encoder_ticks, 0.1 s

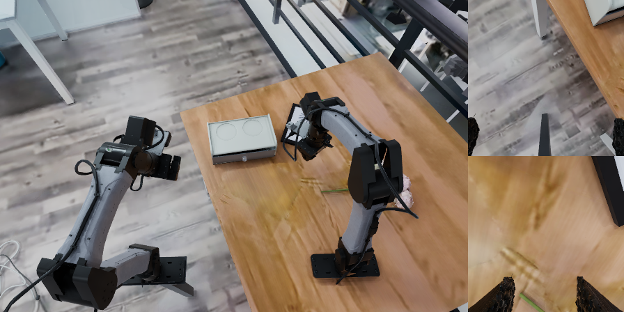R joints 12 110 88 -68 3 -29, 356 -233 98, 1 -5 -100, 64 -77 5, 45. L joints -11 68 70 -68 1 0, 256 245 221, 40 -9 -91, -22 -98 1, 94. Camera -143 29 952, 51 0 -86, -2 -100 -2
2182,3302,3052,1280,2085,1724,45,1918,2817,2840,1276,2057,2053,94

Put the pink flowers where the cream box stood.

2128,3200,2978,1305,2069,1523,46,1918,2817,2840,1276,2057,2053,94
